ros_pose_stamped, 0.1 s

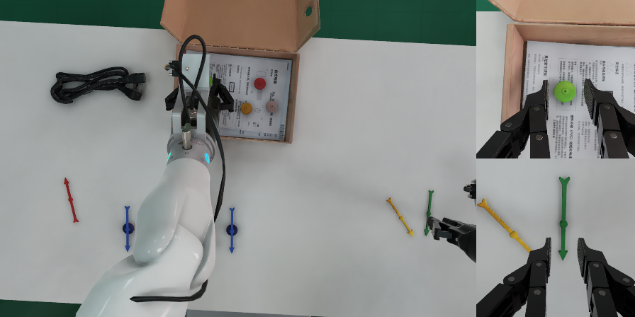R 406 -367 48, 0 0 -100, -7 -100 0, 25. L 685 110 57, 53 0 -85, 0 -100 0, 34. Camera 589 40 835, -7 0 -100, 2 -100 0
right_pose: {position: {x: 0.4062, y: -0.3675, z: 0.0476}, orientation: {x: -0.999, y: 0.034, z: 0.000, w: 0.000}}
right_gripper: {position: 0.0254}
left_pose: {position: {x: 0.6847, y: 0.1104, z: 0.0574}, orientation: {x: -0.962, y: 0.003, z: -0.275, w: 0.001}}
left_gripper: {position: 0.0338}

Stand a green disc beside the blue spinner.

right_pose: {position: {x: 0.4064, y: -0.3674, z: 0.0478}, orientation: {x: -0.999, y: 0.034, z: 0.000, w: 0.000}}
right_gripper: {position: 0.0243}
left_pose: {position: {x: 0.6857, y: 0.1103, z: 0.0396}, orientation: {x: -0.962, y: 0.002, z: -0.273, w: 0.000}}
left_gripper: {position: 0.0348}
